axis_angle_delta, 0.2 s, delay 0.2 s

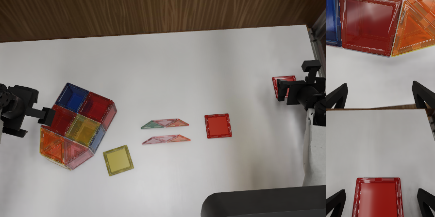R 577 -332 50, 79 3 -61, 1 -100 -3, 89. L 491 458 131, 12 -4 -99, -94 33 -13, 82. Camera 146 111 1002, 36 -3 -93, -8 -100 0

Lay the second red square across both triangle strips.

right position: 0.0 0.3 -0.3; rotation: 0.92 -0.02 0.40 0.4; gripper: 9.0
left position: 0.0 0.0 0.0; gripper: 8.3
